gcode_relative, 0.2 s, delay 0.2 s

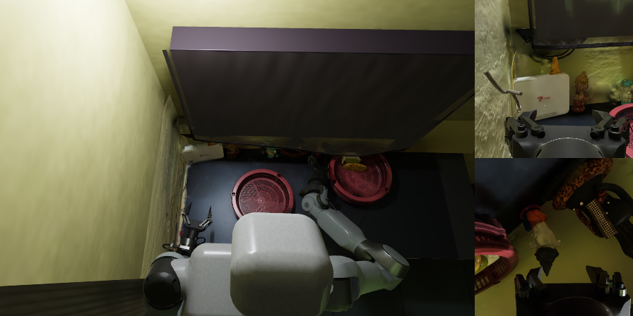R 566 -349 183, 88 -25 -39, 42 79 45, 72. L 298 208 204, 95 -16 -26, -16 -99 -1, 89. Camera 18 21 1540, 36 2 -93, 3 -100 -1

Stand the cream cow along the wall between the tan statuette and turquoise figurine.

T1 G91 G1 X-1.3 Y-16.4 Z-0.8 A3.8 B-0.2 C-2.0 S73.4
T2 G91 G1 X0.0 Y0.0 Z0.0 A0.0 B0.0 C0.0 S89.4
